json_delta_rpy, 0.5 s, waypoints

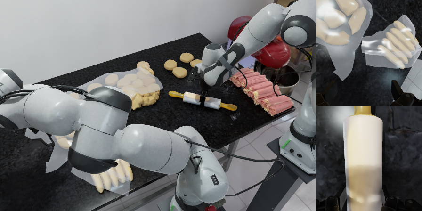R 456 -100 35, 2 0 -100, 66 -75 1, 59. L 463 701 229, -20 -30 -93, -78 -54 33, 88. Camera -327 629 1057, 61 -34 -72, -49 -87 0

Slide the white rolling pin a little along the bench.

{"right": {"position": {"x": -2.6, "y": -0.7, "z": 3.0}, "rotation": {"roll": 0.2, "pitch": 0.0, "yaw": -0.1}, "grip": 0.21}, "left": {"position": {"x": 0.1, "y": 0.1, "z": -0.2}}}
